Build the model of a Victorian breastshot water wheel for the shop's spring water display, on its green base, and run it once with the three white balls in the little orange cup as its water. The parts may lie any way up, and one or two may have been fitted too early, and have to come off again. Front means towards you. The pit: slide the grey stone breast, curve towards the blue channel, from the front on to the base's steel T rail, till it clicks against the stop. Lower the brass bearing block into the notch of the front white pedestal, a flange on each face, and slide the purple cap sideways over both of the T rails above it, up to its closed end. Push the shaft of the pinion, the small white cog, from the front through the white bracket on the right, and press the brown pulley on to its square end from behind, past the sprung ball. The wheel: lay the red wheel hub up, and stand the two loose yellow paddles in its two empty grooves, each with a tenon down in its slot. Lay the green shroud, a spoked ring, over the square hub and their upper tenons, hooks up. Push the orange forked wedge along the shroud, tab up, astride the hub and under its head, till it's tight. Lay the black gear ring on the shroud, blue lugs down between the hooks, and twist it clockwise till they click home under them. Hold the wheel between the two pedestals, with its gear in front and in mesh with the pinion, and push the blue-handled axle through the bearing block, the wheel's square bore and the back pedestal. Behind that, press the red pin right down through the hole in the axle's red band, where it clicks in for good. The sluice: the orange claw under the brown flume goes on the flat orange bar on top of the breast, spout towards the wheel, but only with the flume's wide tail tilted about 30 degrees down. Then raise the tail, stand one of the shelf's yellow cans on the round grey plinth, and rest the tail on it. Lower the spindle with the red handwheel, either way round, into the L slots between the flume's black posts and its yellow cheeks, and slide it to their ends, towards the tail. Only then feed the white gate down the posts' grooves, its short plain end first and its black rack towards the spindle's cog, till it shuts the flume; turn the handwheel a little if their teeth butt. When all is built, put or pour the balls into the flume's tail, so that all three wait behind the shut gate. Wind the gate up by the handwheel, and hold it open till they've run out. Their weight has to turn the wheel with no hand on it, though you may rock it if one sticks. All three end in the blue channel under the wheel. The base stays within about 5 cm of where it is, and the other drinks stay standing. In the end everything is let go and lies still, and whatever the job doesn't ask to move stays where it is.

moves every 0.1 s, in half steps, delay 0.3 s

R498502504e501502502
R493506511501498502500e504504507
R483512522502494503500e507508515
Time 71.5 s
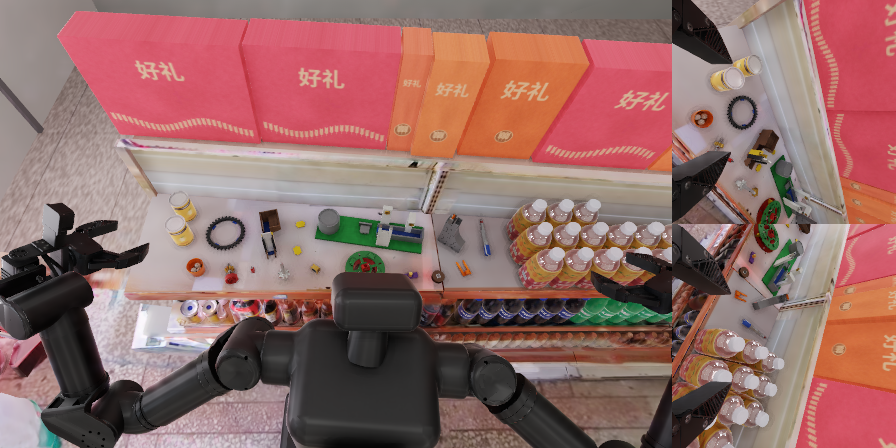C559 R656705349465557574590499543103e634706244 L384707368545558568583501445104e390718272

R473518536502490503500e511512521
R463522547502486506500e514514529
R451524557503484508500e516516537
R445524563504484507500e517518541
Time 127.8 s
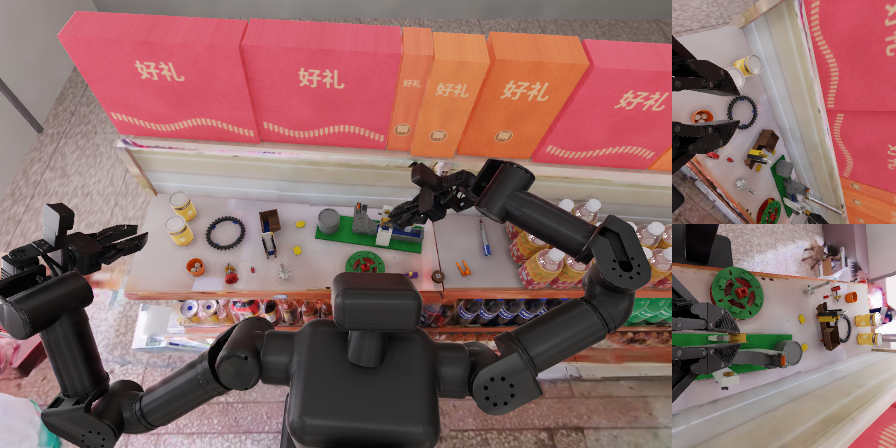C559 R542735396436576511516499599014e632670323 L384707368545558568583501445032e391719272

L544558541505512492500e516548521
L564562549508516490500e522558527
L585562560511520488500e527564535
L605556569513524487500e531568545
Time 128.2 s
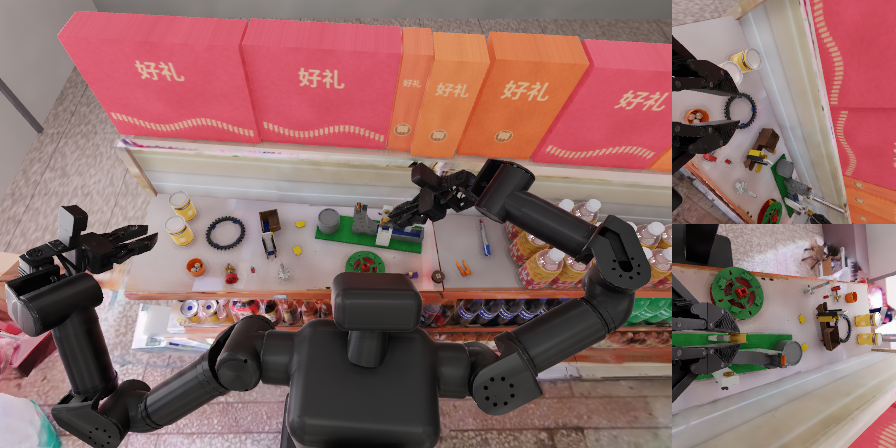C559 R542735396436576511516499599014e632670323 L388715373548556567581500442032e393725274

L627544574516526485500e536568553
L645526576521528484500e540566560
L659508572523530483500e543560565
L668490564524532485500e545552571
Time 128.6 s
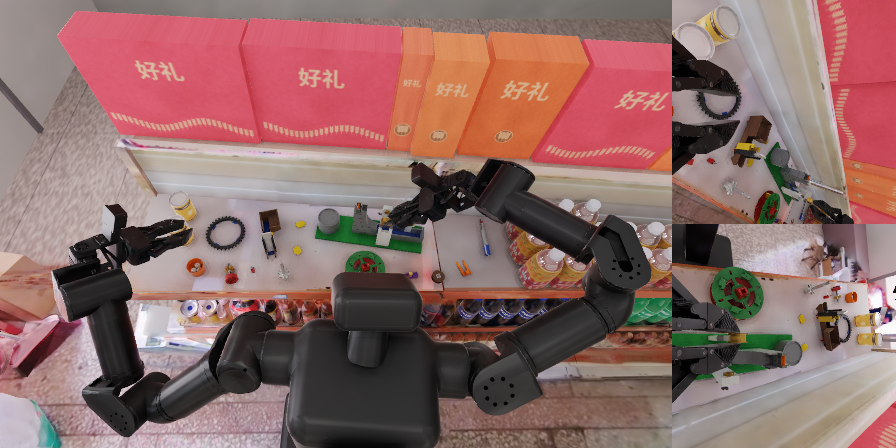C559 R542735396436576511516499599014e632670323 L406728386561547563572499431032e398737281

L668474552525532487500e545544571
L660460541525530487500e543536568
L645454527523526488500e538528561
L623454515520522490500e535520551
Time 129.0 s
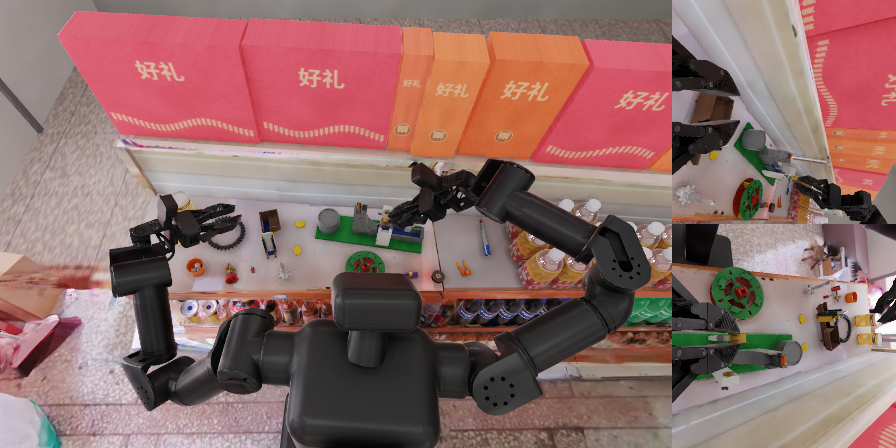C559 R542735396436576511516499599014e632670323 L437730400578532555556504418032e406748293

L593462505514518491500e526512541
L556474503508512495500e516506525
L522486501505504497500e506502510
L507494500
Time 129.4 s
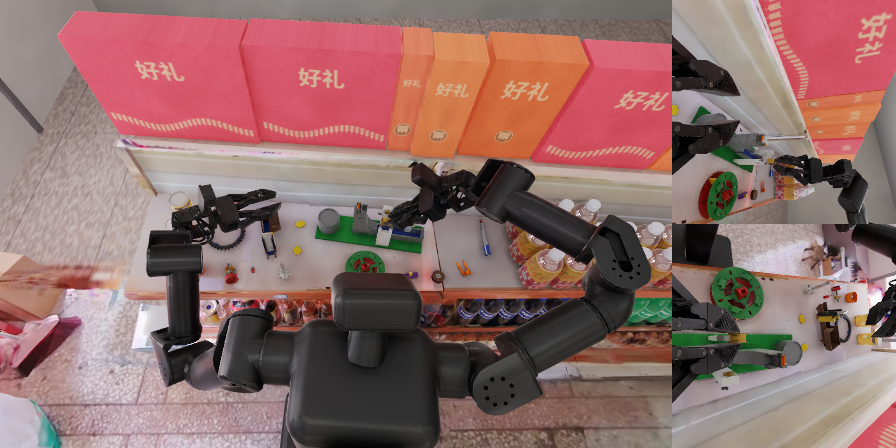C559 R542735396436576511516499599014e632670323 L464723405588519544543513410032e413753304

hold
hold
hold
L513510499498502501500e504502502
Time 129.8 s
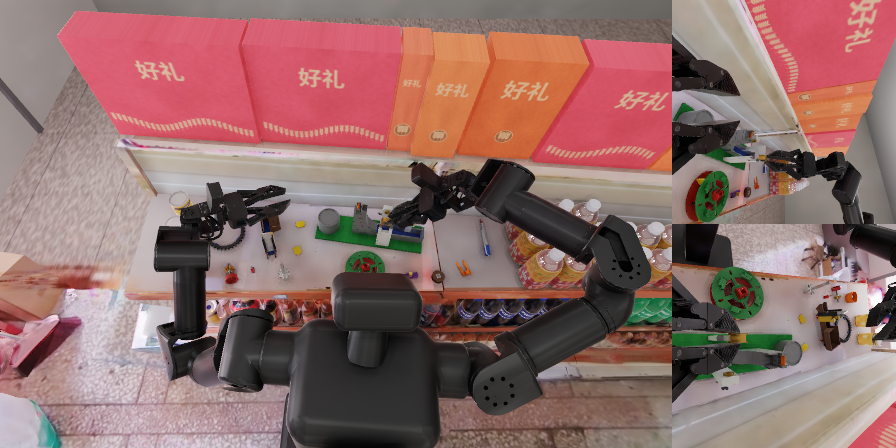C559 R542735396436576511516499599014e632670323 L469720405589516542540515410032e415754306

L543536501492508503500e515508509
L582568503486512504500e531518516
L620588495483518506500e546524521
L648596480482522509500e557526523
L664590463483526511500e563526524
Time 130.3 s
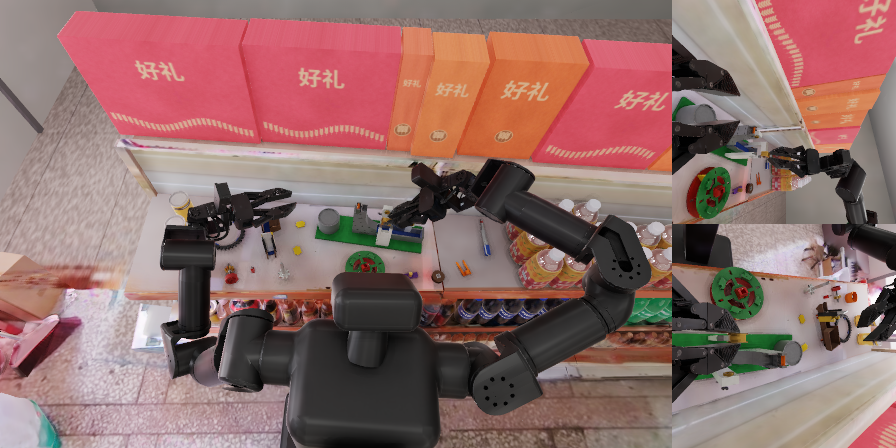C559 R542735396436576511516499599014e632670323 L475726405590519538537512408032e418755308

L663576451488526510500e563522524
L647558448492524510500e558518520
L617540452495520508500e547512515
L572520469498514504500e530508510
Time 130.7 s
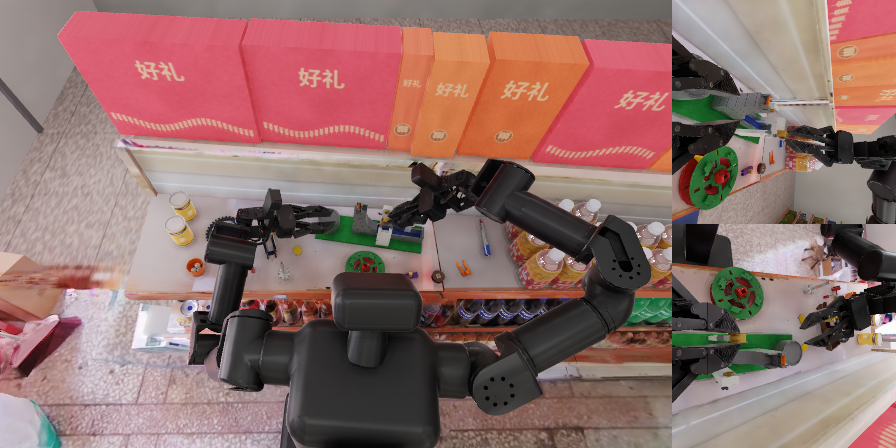C559 R542735396436576511516499599014e632670323 L504745401593529522522502402032e428760312

L528506487e512502504
L503502501
L498502504
L498502504
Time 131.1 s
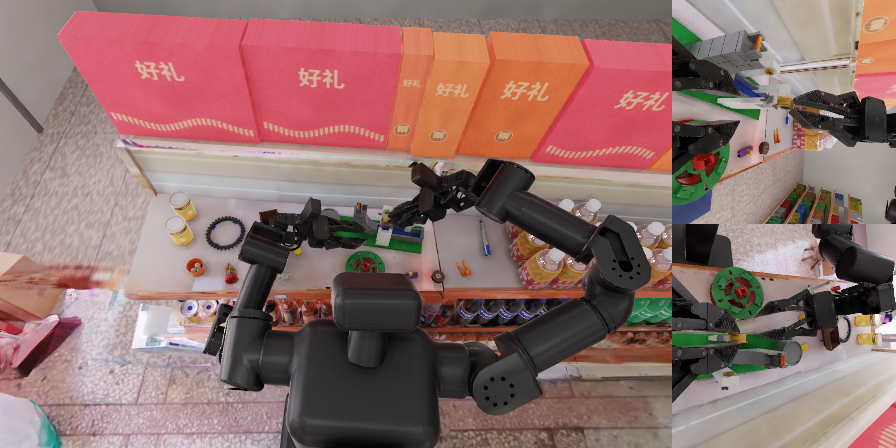C559 R542735396436576511516499599014e632670323 L525752392594534509510500400032e436763315

L498502504
L498502504
hold
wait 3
R500502500499500498490
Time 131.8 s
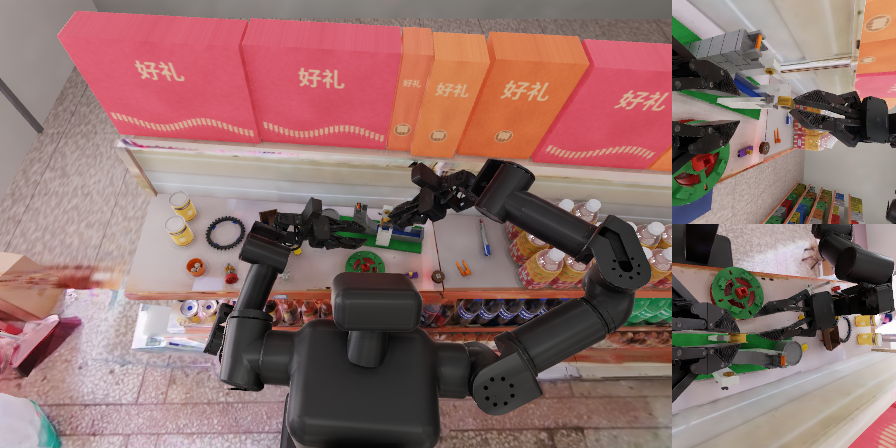C559 R542735396437577511516499599014e632670323 L525753393594534509510500400032e437763315

R500506500
R499508498
R499508498
R499508498
R499510498
R501510497499498498490
R500508496
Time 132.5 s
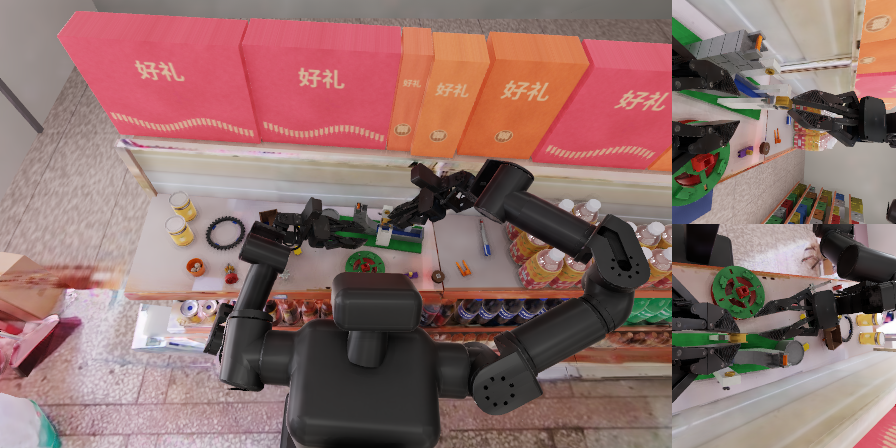C559 R542737396437577511516500599014e632670323 L525753393594534509510500400032e437763315

R498508497
R497508499
R499506498
R502504499
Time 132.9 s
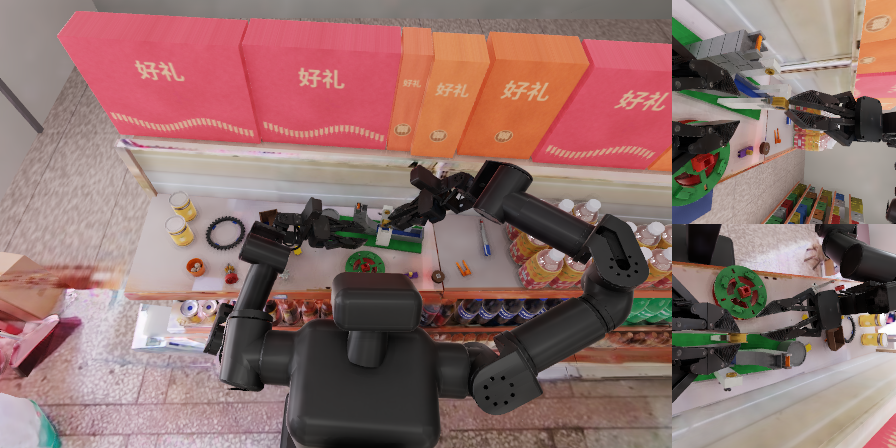C559 R542738396437577510516500599014e632671324 L525753393594534509510500400032e437763315

R503504498
R502506499497500492490
R499508498498500485490
R497508499498500482490
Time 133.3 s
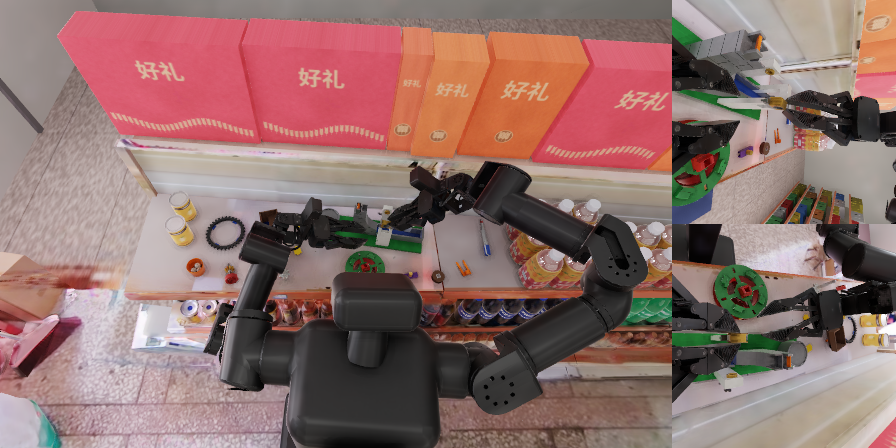C559 R542739396437577510515500599014e632671324 L525753393594534509510500400032e437763315

R497506499499500491490
R500506500
R500508500
R500510500
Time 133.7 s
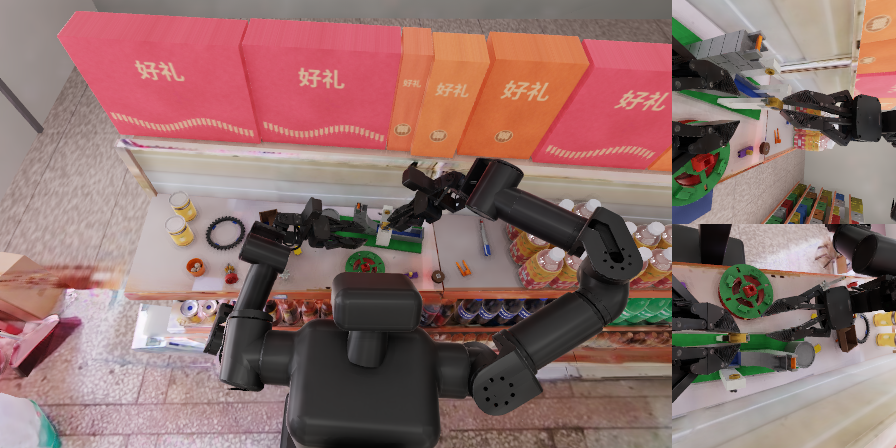C559 R542741396444582509516500599014e629668326 L525753393594534509510500400032e437763315

R500510500
R500508500
R500508500
R500510500
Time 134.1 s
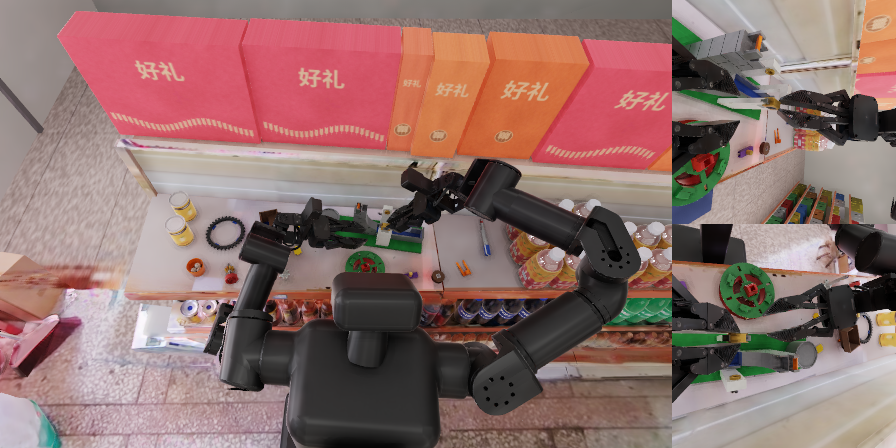C559 R542742396444583509516500599014e629668327 L525753393594534509510500400032e437763315

R502510499
R502510499
R500510500
R500510500
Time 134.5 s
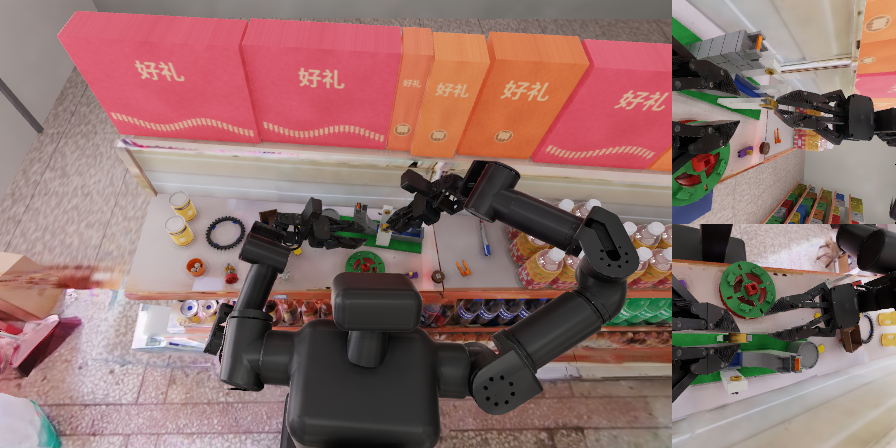C559 R542744396444583509516500599014e629669327 L525753393594534509510500400032e437763315

R500510500
R500510500
R500510500
R502508499
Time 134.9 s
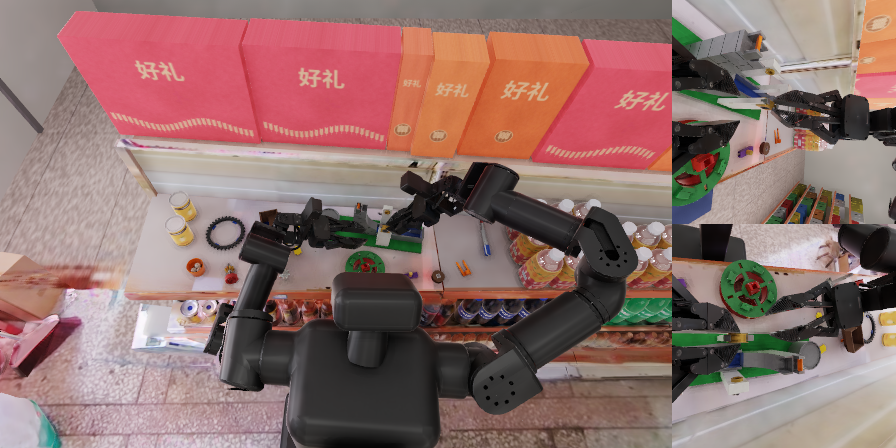C559 R542745396444582509516500599014e629670327 L525753393594534509510500400032e437763315

R500500500
hold
hold
hold
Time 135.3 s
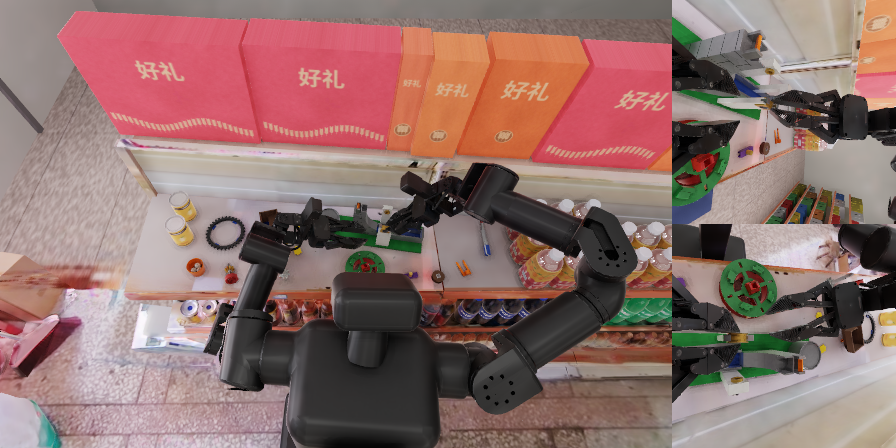C559 R542746396444582509516500599014e629670327 L525753393594534509510500400032e437763315

hold
hold
hold
R500500500500500500514
R500500500501500502510
R500500500501500502508
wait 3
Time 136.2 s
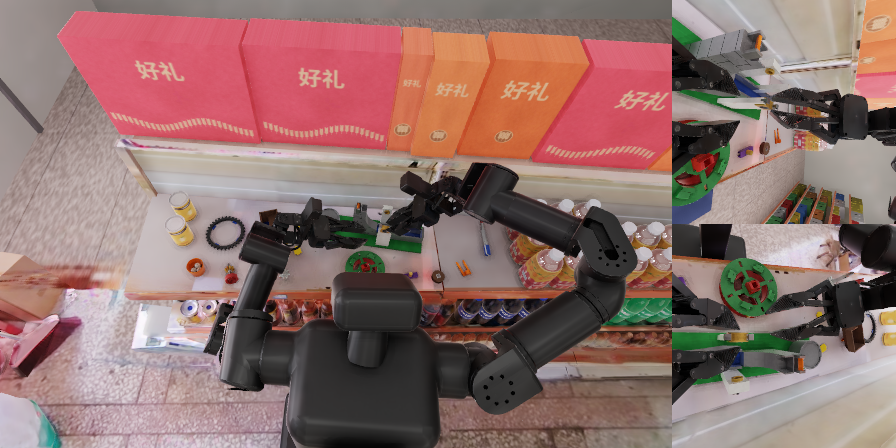C559 R542746396444582509516499599022e629670327 L525753393594534509510500400032e437763315

hold
R513478494
R527456490
R530442484500500500509
R524440475503500501509
R510460486503500501507
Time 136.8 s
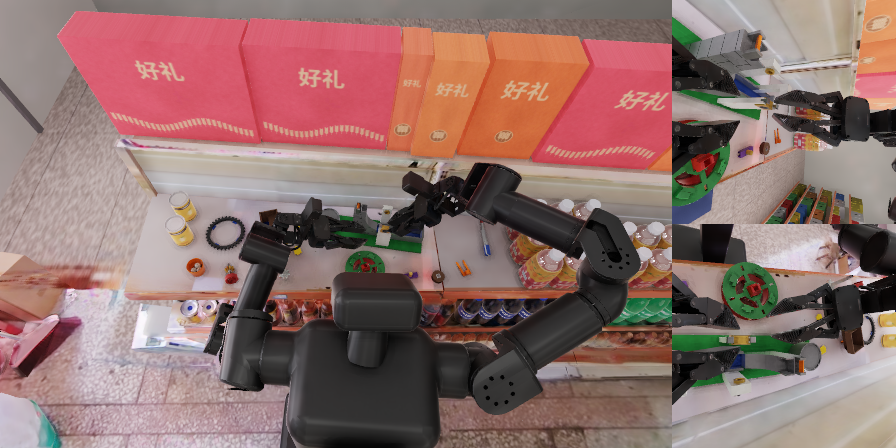C559 R544743395444582508515500599023e630669326 L525753393594534509510500400032e437763315

R501482497
R499496498
R498496501
R498496501
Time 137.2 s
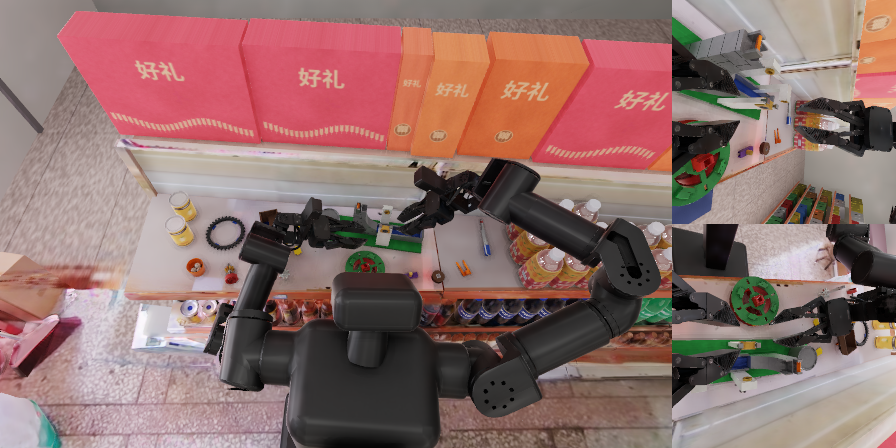C559 R548735392444582509516500599031e633668320 L525753393594534509510500400032e437763315

R497496499
R500496500
R500496500
R498496501
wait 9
R498522485501494490500e493490507
R499574449501478464500e468464525
R520624407499460434500e438436541
R555634392500454422500e418420542
R583606407502458428500e419424530
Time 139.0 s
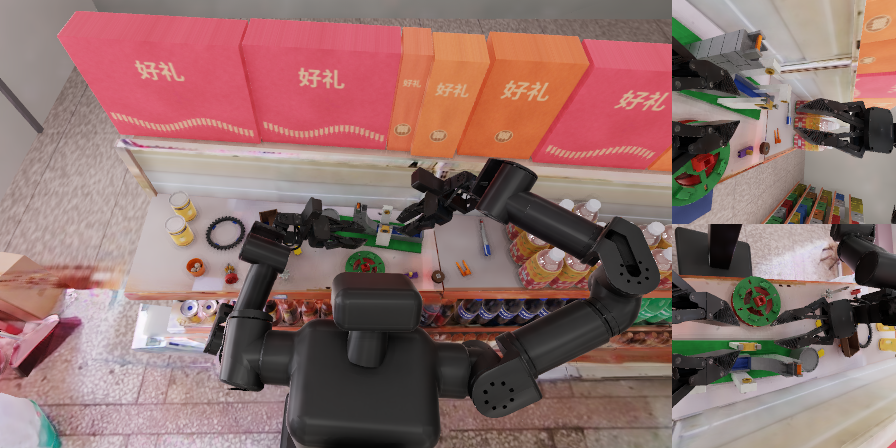C559 R547738390449586508512498599031e631665321 L525753393594534509510500400032e437763315

R576562438500472451500e441448516
R538524474499488479500e474478504
R511506495
R503502498
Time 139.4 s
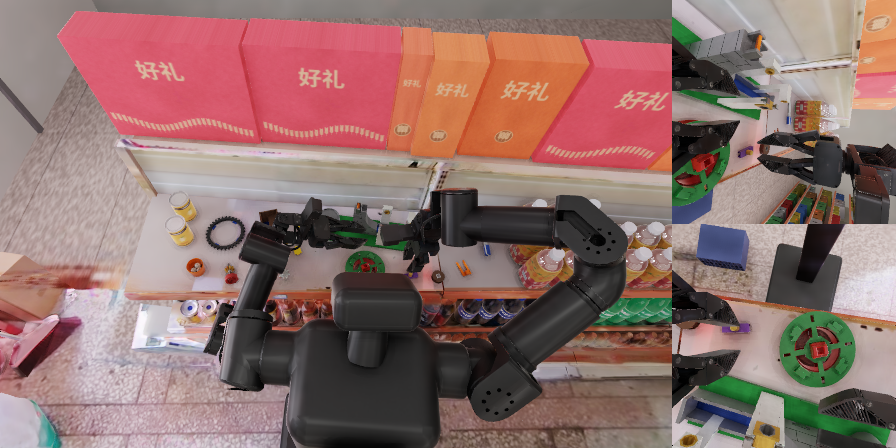C559 R558761372494600501482498598031e617652328 L525753393594534509510500400032e437763315

R502502496
R502502496
R502502496
R501502497
R501502497
R501502497
R501502497
R501502497
R501502497
R501502497
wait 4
R502508499500502500500
R502516499
R502518499499502498500
R502516499
